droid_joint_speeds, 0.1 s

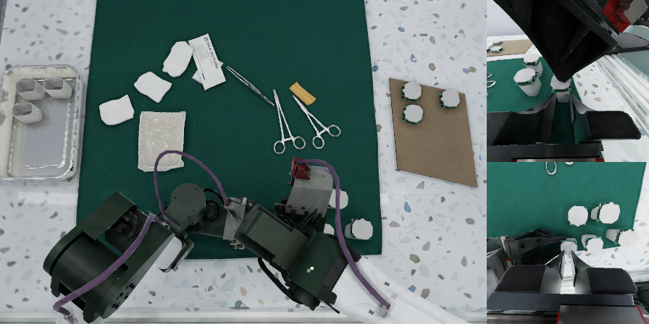R joints 56 93 62 -44 27 60, 219 -66 83, 49 -6 -87, -14 -99 -2, 13. L joints -37 130 38 81 63 10, 221 -46 30, -17 -98 -6, -99 17 1, 27. Camera 160 8 843, 24 2 -97, 0 -100 -2

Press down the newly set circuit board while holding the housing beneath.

[0.00, 0.04, -0.02, 0.02, 0.00, 0.00, 0.86, 0.00, 0.00, 0.00, 0.00, 0.00, 0.00, 0.83]
